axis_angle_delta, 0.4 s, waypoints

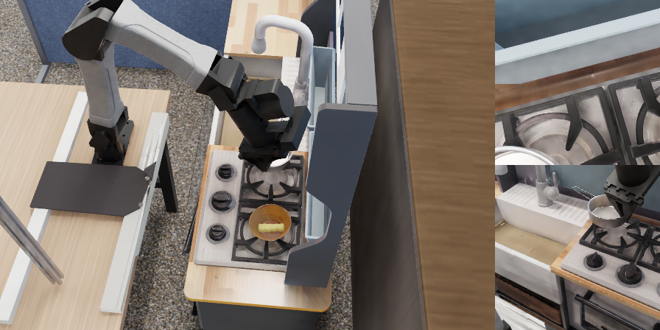R 358 -61 76, 47 -9 -88, -25 -97 -4, 5. Camera 386 -743 1009, -5 59 -81, 100 9 0

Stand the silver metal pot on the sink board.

position: -4.1 14.8 -0.4; rotation: 0.15 0.02 0.99 8.3; gripper: 0.0
